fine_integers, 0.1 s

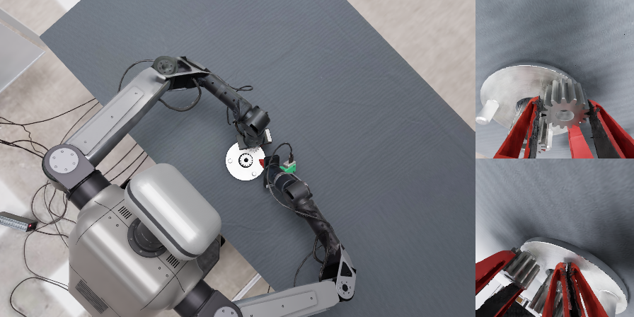R 354 -68 24, 3 57 -82, -59 -65 -47, 0. L 376 -13 38, -12 -17 -98, 85 -52 -2, 42. Camera 267 -36 1303, 3 3 -100, 71 -70 1
35390,-6810,2401,-24142,8043,2186,0,37572,-1267,3837,26488,14925,-2876,4198

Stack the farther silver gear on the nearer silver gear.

34925,-7158,1220,-24388,8230,2285,0,37949,-1163,5815,26421,14944,-2853,2908
